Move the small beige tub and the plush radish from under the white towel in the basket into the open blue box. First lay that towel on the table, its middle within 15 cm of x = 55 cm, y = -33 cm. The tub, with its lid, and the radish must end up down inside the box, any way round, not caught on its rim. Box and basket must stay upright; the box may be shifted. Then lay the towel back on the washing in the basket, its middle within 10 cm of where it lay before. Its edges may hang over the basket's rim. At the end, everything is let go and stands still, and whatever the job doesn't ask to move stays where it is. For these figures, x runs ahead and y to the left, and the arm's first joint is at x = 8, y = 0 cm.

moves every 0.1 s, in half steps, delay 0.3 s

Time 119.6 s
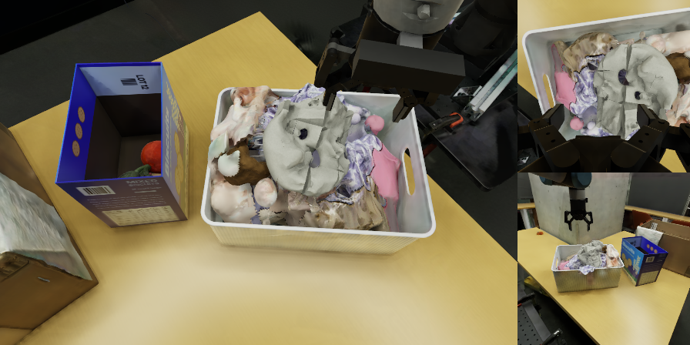C563 R534596320497600500402497520085

hold
hold
hold
hold
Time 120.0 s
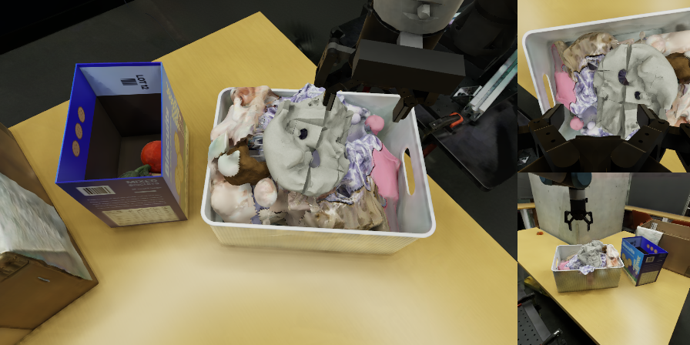C563 R534596320497600500402497520085

hold
hold
hold
hold
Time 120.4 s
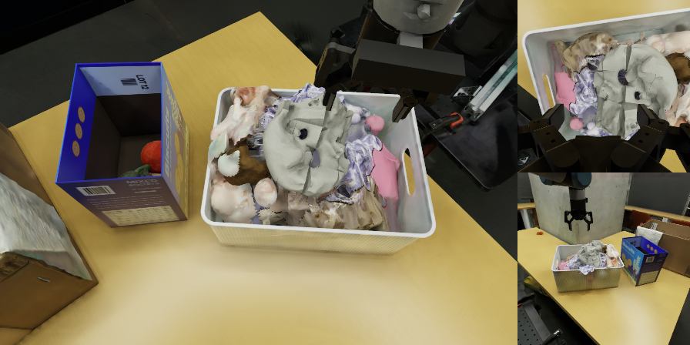C563 R534596320497600500402497520085

hold
hold
hold
hold
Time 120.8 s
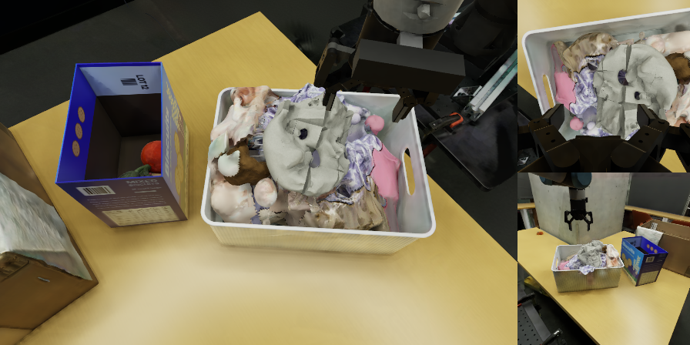C563 R534596320497600500402497520085

done
